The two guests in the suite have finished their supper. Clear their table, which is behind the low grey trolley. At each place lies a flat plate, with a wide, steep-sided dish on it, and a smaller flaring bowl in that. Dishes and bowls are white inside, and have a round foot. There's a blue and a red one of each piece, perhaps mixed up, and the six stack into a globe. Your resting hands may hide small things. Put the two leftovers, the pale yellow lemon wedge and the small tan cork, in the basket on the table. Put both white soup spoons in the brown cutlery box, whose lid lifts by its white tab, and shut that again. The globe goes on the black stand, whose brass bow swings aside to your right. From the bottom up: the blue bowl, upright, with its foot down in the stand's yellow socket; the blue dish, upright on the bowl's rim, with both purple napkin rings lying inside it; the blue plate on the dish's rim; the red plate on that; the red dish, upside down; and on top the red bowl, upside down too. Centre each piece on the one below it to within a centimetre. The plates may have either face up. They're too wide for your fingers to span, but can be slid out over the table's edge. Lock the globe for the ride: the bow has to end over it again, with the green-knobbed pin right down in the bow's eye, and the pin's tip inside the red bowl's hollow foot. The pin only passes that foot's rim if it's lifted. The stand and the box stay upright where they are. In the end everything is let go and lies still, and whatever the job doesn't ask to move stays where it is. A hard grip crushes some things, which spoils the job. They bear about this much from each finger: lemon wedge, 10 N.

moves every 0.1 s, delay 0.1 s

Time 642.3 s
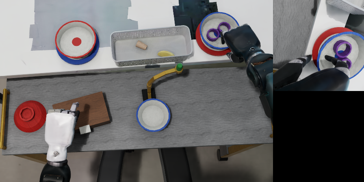C574 R567744356492598518462480590023e595703266 L453746312518575564520434572039e431739207

R501501502501500500491 L490467563499503503495e480484565
R499502501500500500492 L492471559498503503500e484481561
R499503500 L493474555497503503500
R499502501500500500495 L495479545496501501500
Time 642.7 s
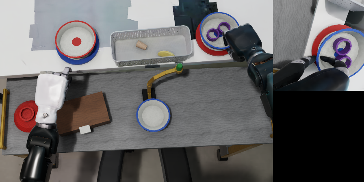C574 R568744357493598519463480591004e595703266 L449736333518579559525438575035e425734229

L495482539496500501500
R500500500 L497487528
R500499500 L497489522498500500500
R500496500 L499493513
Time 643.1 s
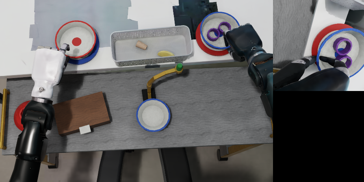C574 R569744357493598519463480591004e595703266 L448732345518582555525443578035e425729241

R500492500 L499495508
R500484500e508491501 L499497504
R500477501502500501500e510489501 L499498502
R503474503 L499498501
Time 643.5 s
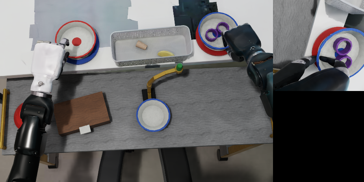C574 R567741356492598519462480590004e596702267 L448731346518582554525443578035e425728243

R503477502
R501485502
R501489502
R500494501
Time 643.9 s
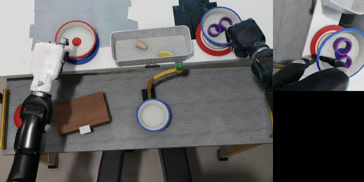C574 R568736357492598520462479590004e598700267 L447731347518582554525443578035e425728243

R500496501
R500497501
R500497501
R500497501
R500497501
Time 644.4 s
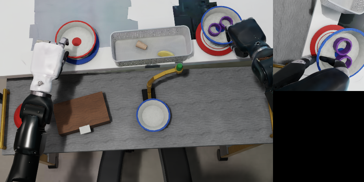C574 R568735357492598520462479590004e598699267 L447731347518582554525443578035e424728243

hold
hold
hold
hold
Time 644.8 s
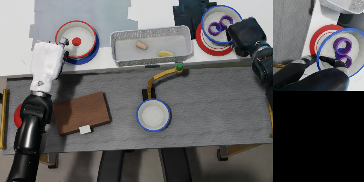C574 R568734357492598520463478590004e598699267 L447731347518582554525443578035e424728243

hold
R500500498
R500499497
R500498491500498500500
R500497485
R500495475500497500500
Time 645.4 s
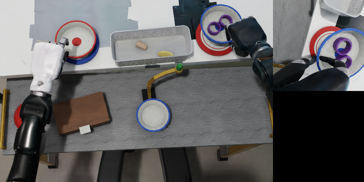C574 R567731355491597521461477589004e601699265 L447731347518582554525443578035e424728243

R499493467500496500500
R497492457499495499500
R496492451499495499500
R491494448499494499500
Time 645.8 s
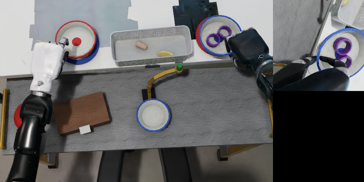C574 R564726340489597521455477586004e608700257 L447731347518582554525443578035e424728243

R489496446499493499500
R483499446499493499500
R481501448499494499500
R475505451499493499500e498520479
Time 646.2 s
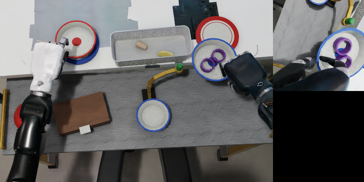C574 R558723320488597519448477582003e613703248 L447731347518582554525443578035e424728243

R472509453499493499500e490527481
R464516456498493501500
R459522458498492502500
R458528468498492501500
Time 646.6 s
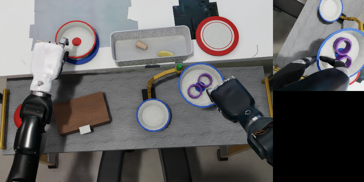C574 R547727304488598519440478577003e610711241 L447731347518582554525443578035e424728243

R458533474498493501500e465539485
R459539484498493501500e461540484
R457544489497493503500
R463547498498493502500
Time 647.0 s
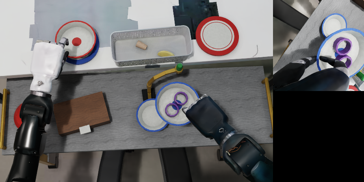C574 R531742298486598516432479571003e599723237 L447731347518582554525443578035e424728243

R467546505499493501500
R477542506498495500500
R483538506499496500500
R490529503500497500500
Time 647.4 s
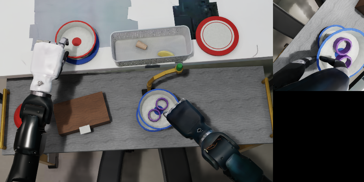C574 R524757301486598514429480567003e593727236 L447731347518582554525443578035e424728243

R495523499
R498514497
R498509497
R497504497
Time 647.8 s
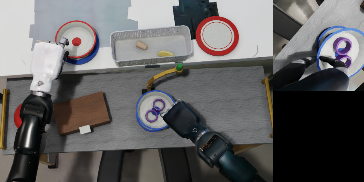C574 R524762301486598514429480567003e591728235 L447731347518582554525443578035e424728243

R497503497
R497502497
R498502498
R498502498
R497502498
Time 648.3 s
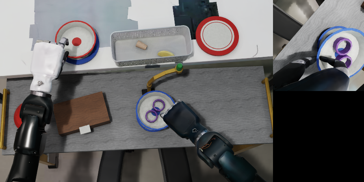C574 R524763301486598514428480567003e591729235 L447731347518582554525443578035e424728243

R498501498
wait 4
R499501500
R499502499
R498506498
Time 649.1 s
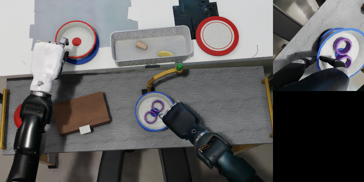C574 R523763300486598514428480566003e591729235 L447731347518582554525443578035e424728243

R497509498498500500500
R497511498
R498510499
R499507499
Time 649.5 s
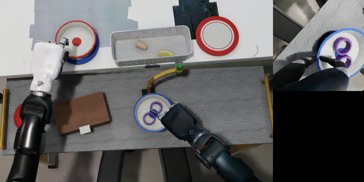C574 R522767300486598513428481566003e590729234 L447731347518582554525443578035e424728243

R500505499
R500503500
hold
hold
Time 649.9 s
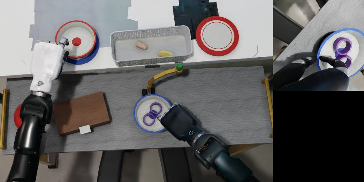C574 R522768300485598513428481566003e589730234 L447731347518582554525443578035e424728243

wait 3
R500501500
R500502500
hold
R500501499500500500526
R500501499500500500526
R501501499500500500517
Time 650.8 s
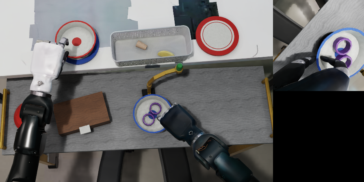C574 R522768300485598513428480566018e589730234 L447731347518582554525443578035e424728243

R501501500500500500505
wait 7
R500498499 L500501500
R500497499 L500503500
R502491498 L500509500
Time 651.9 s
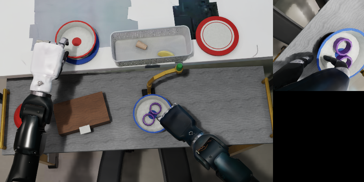C574 R522768300485598513428480566020e590730234 L447731347518582554525443578035e425728243

R504485497 L500514500
R502475498500500503500 L501520501
R502469500500501506500 L502524502
R494462506499500515509 L504524502
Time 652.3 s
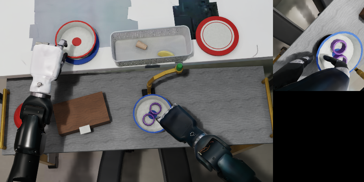C574 R520758298477597511429475565022e591729234 L446739347518582554524443579035e426728244

R487457510498499523509 L504518502
R483451514499499528522 L504510502
R480449515498500531519 L503507502
R480451515496501532526 L502503502
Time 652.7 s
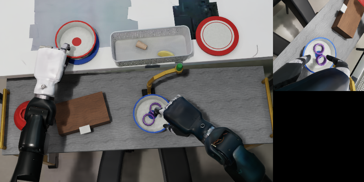C574 R515741301445583507440455567041e591729235 L446744348518582554524443579035e427728245

R479453514495501533519 L503501501e496497503
R478455512494501533519 L503501502501501500487e496497503
R478457511493500533512e478506507 L503501503500500501487
R479459510492500533507e477506508 L500501504500500501484
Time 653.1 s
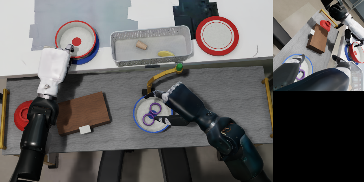C574 R507723306413550501466440573065e584731236 L448745349518583553526444578022e427728246

R481461511492500531500 L501501504501500500490
R482466509493499527500 L501502503500500500491
R483470507494499523500 L502502503500500500495
R487477506495499518500 L502500502501500500494
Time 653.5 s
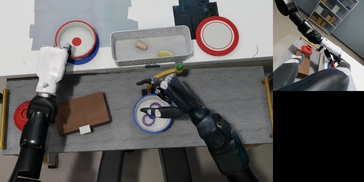C574 R501711309401515497489441580065e576733238 L447745350517583554525444579004e427727247

R490482504496499514500 L503501501
R494489503498499508500 L503501500
R496493501499500504500 L502501500
R498496501 L501497500
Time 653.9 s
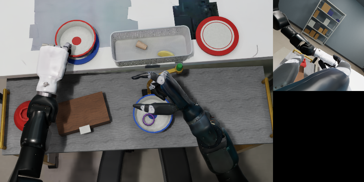C574 R498706310400502496495443582065e570734238 L447745350518582554524443578002e427727248

R499498501 L502492500
Re504498503 L501484500501500500500
Re505498503 L501478500502500499500
L499478500
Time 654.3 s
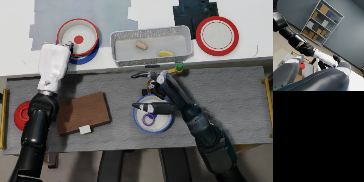C574 R497706310400500495496443582065e570734238 L449740351518582555526442578002e427726248

R501499502 L498481500502500499500e490496499
L498488499e492497499
L498494499
L500497500
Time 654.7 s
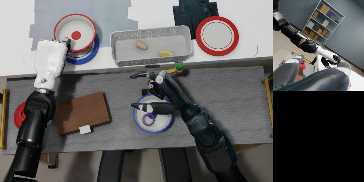C574 R497705310400501496496443582065e570734239 L448735350519581556525441577002e425726247

L500498500
hold
hold
hold
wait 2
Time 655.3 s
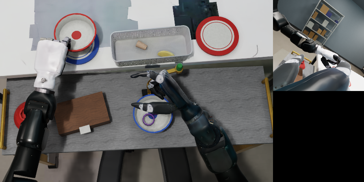C574 R497705310400500496496443582065e570734239 L449735351519581556525441577002e424726247

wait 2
L500500499
L501499498501500499500
L504497492502502496500
L507497487503503493500
L513493479505505488500
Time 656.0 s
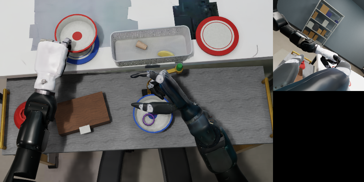C574 R497705310400500496496443582065e570734239 L450733347525578558523437574002e425728243

L517491473506507483500
L522489465508508477500
L525488459508508473500
L527488456507507470500
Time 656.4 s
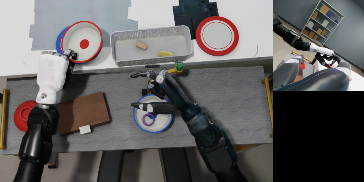C574 R497705310400500496496443582065e570734239 L458728336550561561511425566002e427733235

L527487456506507468500e513516467
L526488458504506467500e514513470
L526489459503505468500
L526489461503504467500
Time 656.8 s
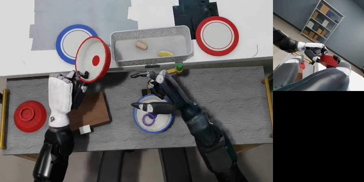C574 R497705310400500496496443582065e570734239 L467722321575527560480422559002e434738224

L527488461502504466500e528511472
L524489464501504467500e524508475
L523489466500504469500
L519491471499503473500
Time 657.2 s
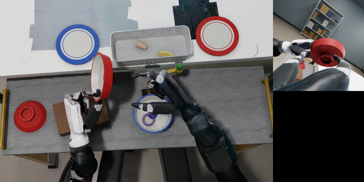C574 R497705310400500496496443582065e570734239 L476717307582489556451436559002e445742214

L517491475499502476500
L511494482500501482500e511501490
L509495486500501486500e504500495
L506497492500501493500
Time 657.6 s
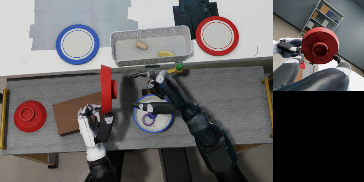C574 R497705310400500496496443582065e570734239 L482715300578468554437452561002e453743209

L502497495501500496500
L500499497
hold
hold
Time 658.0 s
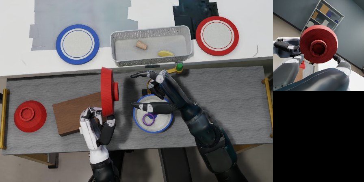C574 R498705310400500496496443582065e570734239 L482714299577465554436453561002e453743208

hold
R499501500
R498500500
R492500499
R487500500
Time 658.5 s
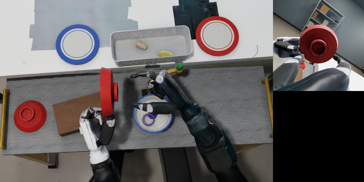C574 R497706310400501496496443582065e569734239 L482714299576465554435453561002e453743208

R482500500500499501500
R477499500
R478499500
R481498499501500502500
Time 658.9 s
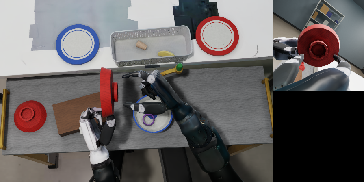C574 R490706310400500495496443582065e565734240 L482714299576465554435453560002e453743208

R486499500
R488499499e496499504
R493498499e501498504
R497499499
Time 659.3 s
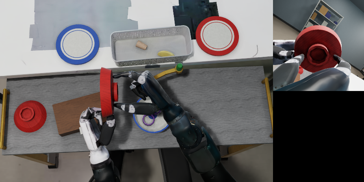C574 R486705310400498496498443582065e562734241 L481714299575464555434454560002e453743208

R498499499500499500460
R499500500500499500460
R499500500500500499460
R499499500500500500460
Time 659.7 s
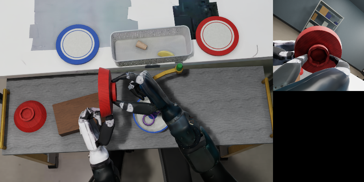C574 R485705310400498496497443582047e562734241 L481714299575464555434454560002e453743208

R500500500500500500460
R500500500500500500460
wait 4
L501500500500501500528
L501500500500501500528
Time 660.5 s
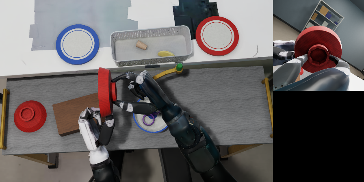C574 R485705310400499496497443582047e562734241 L482714299576464554435454560008e453743208

L499499500500500500517
L497499501
L498499501
hold
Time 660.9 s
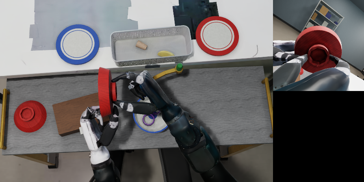C574 R485705310400499496497443582047e562734241 L482714298576464554436454561022e452743208

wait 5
L498501499
L497501499
L491502498
L485503496
R501501500 L478505495500499501500
R502501500500500499490 L476505495500500503500
R508504499502501495490 L480506504499500510500e468496504
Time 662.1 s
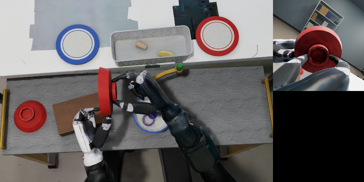C574 R485705310400499496497443582047e564734241 L475715297576465554436453561022e446743207

R514506498503502493490 L486507511500501517500
R525510497505503488490 L489507521500502525500
R532514497506503484490e541493497 L489508527499502530500
R543519496508505478490e553489495 L489508531499502532500
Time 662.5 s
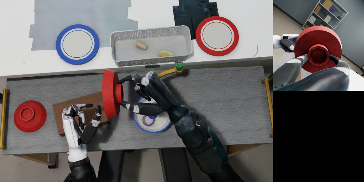C574 R492707309401512499491438578047e572732241 L471719303584490553453438563022e433740212

R550523496509506473490 L487508532499501533500
R558526495508506470490 L487509534497501534494e459478534
R561529495507507468490 L486508535496501534494e461475535
R562531496506507466490 L487508537495501534494
